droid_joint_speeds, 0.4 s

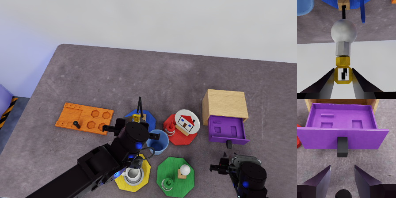R joints 8 78 30 13 6 4, 365 -274 73, 80 1 -60, 1 -100 1, 35. L joints -40 96 76 -20 -31 158, 411 75 207, 83 -3 -55, 5 100 2, 25. Camera 152 -4 782, 51 7 -86, 12 -99 -1

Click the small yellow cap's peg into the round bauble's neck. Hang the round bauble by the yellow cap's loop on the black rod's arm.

[-0.01, 0.00, 0.00, 0.00, -0.02, -0.01, 0.63, 0.00, 0.00, -0.01, 0.01, 0.00, 0.00, 0.84]
